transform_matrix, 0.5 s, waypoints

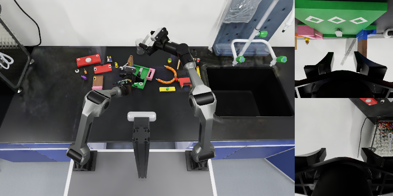R 547 -32 366, 62 75 -21, -78 60 -18, 81. L 551 44 78, 88 -27 -39, 29 96 -1, 43. Camera -199 -12 1038, 50 -2 -87, -1 -100 2
right matrix: 0.008 -0.782 0.624 0.547 -0.281 0.597 0.752 -0.032 -0.960 -0.181 -0.215 0.366; gripper: 0.081
left matrix: -0.373 0.285 0.883 0.551 0.098 0.958 -0.268 0.044 -0.923 -0.013 -0.385 0.078; gripper: 0.043

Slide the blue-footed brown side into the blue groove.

right matrix: 0.008 -0.781 0.624 0.547 -0.280 0.598 0.751 -0.032 -0.960 -0.181 -0.214 0.366; gripper: 0.082
left matrix: -0.405 0.305 0.862 0.555 0.127 0.952 -0.278 0.030 -0.905 -0.003 -0.425 0.051; gripper: 0.044
